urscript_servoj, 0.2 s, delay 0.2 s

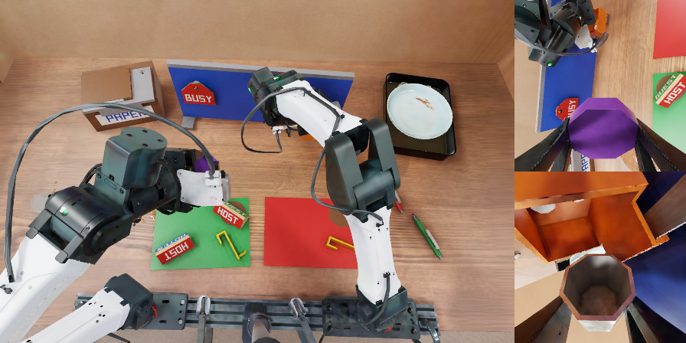R joints 29 129 107 -67 61 -61, 450 -173 140, 41 -77 -49, 88 19 43, 46. L joints -33 50 55 -45 0 64, 228 103 264, 64 -43 -64, -73 -6 -68, 54. Camera -47 1 799, 45 0 -89, 1 -100 1
servoj([0.5080, 2.2583, 1.8598, -1.1737, 1.0617, -1.0599]) # right
rq_move(131) # right
servoj([-0.5701, 0.8684, 0.9652, -0.7928, 0.0065, 1.1148]) # left
rq_move(111) # left

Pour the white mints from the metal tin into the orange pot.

servoj([0.5141, 2.2638, 1.8627, -1.1884, 1.0860, -1.0469]) # right
rq_move(255) # right
rq_move(219) # left
